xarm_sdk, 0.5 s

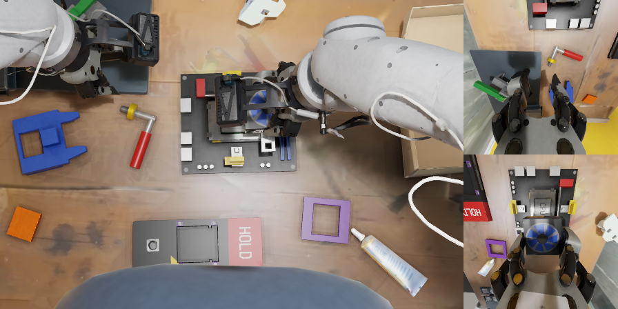R 423 -47 96, -3 38 -93, 99 11 1, 70. L 457 196 112, 2 -29 -96, -100 -9 0, 40. Camera 197 -6 1036, 16 1 -99, 6 -100 0
right.set_servo_cartesian([423.2, -47.3, 96.3, 179.2, -22.3, 96.3])
right.set_gripper_position(493)
left.set_servo_cartesian([456.7, 195.5, 112.1, 179.9, -16.8, -84.9])
left.set_gripper_position(284)

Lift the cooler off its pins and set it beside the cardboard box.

right.set_servo_cartesian([435.9, -167.2, 67.3, 179.5, -22.2, 95.4])
right.set_gripper_position(204)
left.set_servo_cartesian([466.0, 84.0, 71.8, 180.1, -13.3, -84.5])
left.set_gripper_position(293)
